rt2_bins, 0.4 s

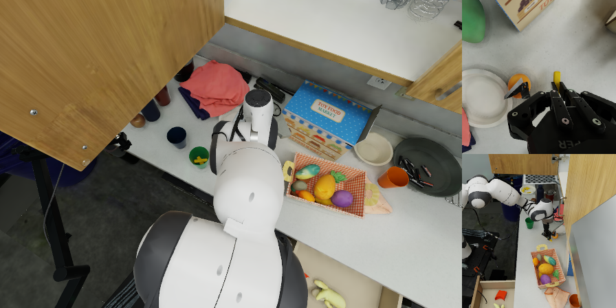R 650 207 244, 13 -8 -99, -59 -81 -1, 12. Camera 279 62 1053, 31 24 -92, 61 -79 0

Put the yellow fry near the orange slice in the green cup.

0 87 165 159 135 138 129 255
